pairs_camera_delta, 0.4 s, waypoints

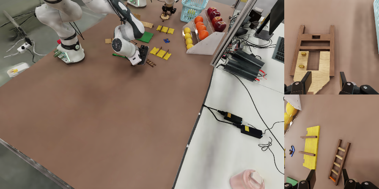R 26 -281 1155, 47 -2 88, -31 94 18, 48. L 275 -842 1589, 12 3 99, 95 28 -13, 54. Camera 862, 6 -57 -82

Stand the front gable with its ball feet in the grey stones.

R: position x=-29 y=+3 z=-11 rotation rx=-9.6 ry=-3.8 rz=-19.2 grip=+1 | L: position x=+0 y=+0 z=+0 grip=+1
